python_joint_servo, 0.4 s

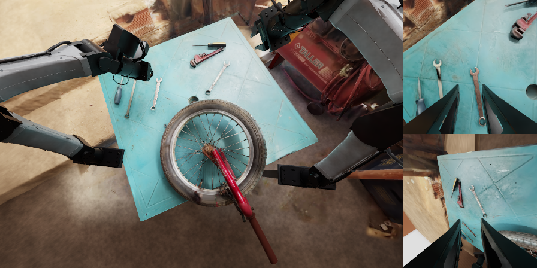R joints 31 113 117 -63 -4 87, 409 -164 230, 39 33 -86, -71 -49 -51, 35. L joints -32 96 67 -33 -12 -21, 358 246 103, 49 -6 -87, -15 -99 -2, 40. Camera -11 -45 632, 23 7 -97, 10 -99 -5
right.servo_j([0.547, 1.980, 2.039, -1.104, -0.078, 1.521])
right.gripper.move(0.035)
left.servo_j([-0.565, 1.684, 1.161, -0.574, -0.212, -0.358])
left.gripper.move(0.040)

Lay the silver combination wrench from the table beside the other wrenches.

right.gripper.move(0.034)
left.servo_j([-0.650, 1.846, 1.377, -0.599, -0.244, -0.385])
left.gripper.move(0.041)
